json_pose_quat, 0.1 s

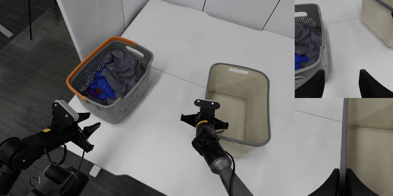R 433 -56 201, 73 12 -67, 22 -97 6, 6. L 178 254 337, 81 -24 -54, -30 -95 -3, 41. Camera 5 -28 942, 46 23 -86, 45 -89 0
{"right": {"position": [0.433, -0.056, 0.201], "rotation": [0.015, -0.908, -0.114, -0.403], "gripper": 0.006}, "left": {"position": [0.178, 0.254, 0.337], "rotation": [0.060, 0.866, -0.140, 0.477], "gripper": 0.041}}

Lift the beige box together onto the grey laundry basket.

{"right": {"position": [0.407, -0.058, 0.212], "rotation": [0.058, -0.892, -0.183, -0.410], "gripper": 0.000}, "left": {"position": [0.216, 0.234, 0.359], "rotation": [0.084, 0.855, -0.178, 0.479], "gripper": 0.040}}
